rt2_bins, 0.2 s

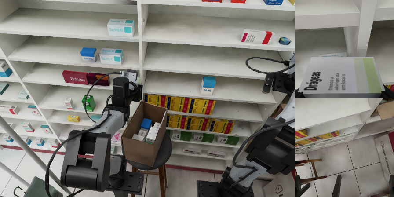R 259 -347 406, 45 -11 -89, -25 -97 -1, 98. L 357 197 296, 96 -8 -28, -8 -100 0, 63. Camera -265 55 886, 68 8 -73, 12 -99 0

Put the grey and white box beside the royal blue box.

0 128 128 128 128 128 128 0 128 108 130 128 128 129 98
